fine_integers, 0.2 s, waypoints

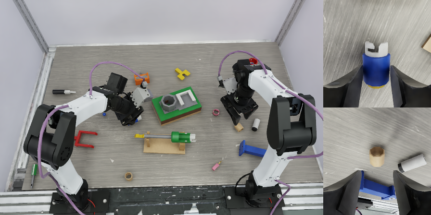R 287 -295 66, 1 1 -100, 45 -89 0, 49. L 319 132 40, 22 -47 -85, -91 -41 -1, 40. Camera -182 16 959, 51 -1 -86, -3 -100 -1
28699,-29511,6553,-30474,-7298,-221,4884,31851,13224,4035,23243,-15161,6609,4045

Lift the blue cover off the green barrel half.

28494,-29704,6577,-30497,-7242,-11,4919,32056,13312,3197,23337,-15060,6425,2956
